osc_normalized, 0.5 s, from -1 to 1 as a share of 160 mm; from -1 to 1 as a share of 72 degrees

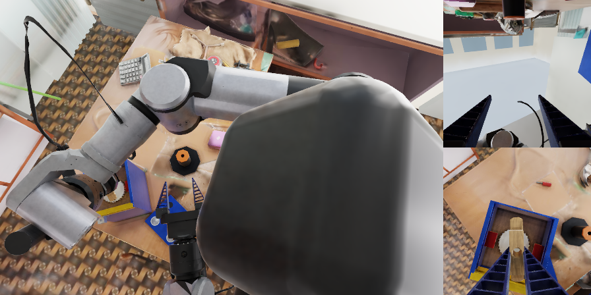R 470 -10 215, 32 -28 -91, -66 -75 0, 20. L 281 -74 185, 42 -91 0, 91 42 0, 75. Camera 131 17 889, 9 -31 -95, -96 -29 0

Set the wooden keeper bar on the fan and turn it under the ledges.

[0.000, 0.039, -0.004, -0.001, 0.000, -0.019, 1.00, 0.000, 0.000, 0.000, 0.000, 0.000, 0.000, -0.44]
